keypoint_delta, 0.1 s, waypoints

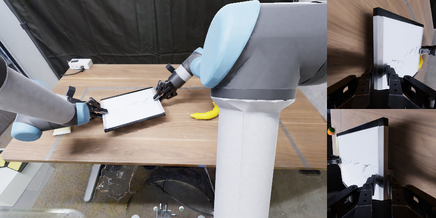R -34 546 578, -70 66 -26, 62 75 22, 22. L -292 550 485, 73 63 26, 59 -78 22, 23. Camera 616, -1 73 68, 100 1 0

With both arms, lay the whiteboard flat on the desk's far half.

R500473501515516505488483496 L500468501486518496512483505
